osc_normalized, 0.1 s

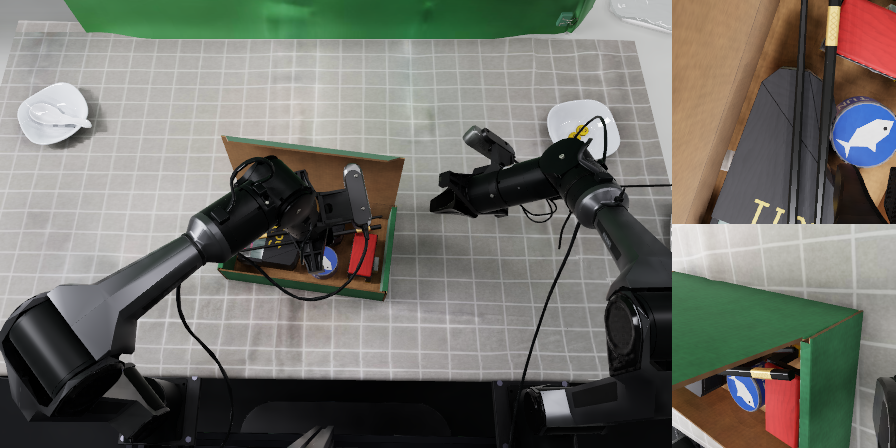R 308 -146 100, 8 64 -77, -9 -76 -64, 0. L 248 44 136, 13 -15 -98, -98 -19 -10, 16. Camera 2 2 856, 34 2 -94, 2 -100 -2

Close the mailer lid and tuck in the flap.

[0.000, 0.000, 0.000, 0.000, 0.000, 0.000, 1.00, 0.000, 0.000, 0.000, 0.000, 0.000, 0.000, 0.69]
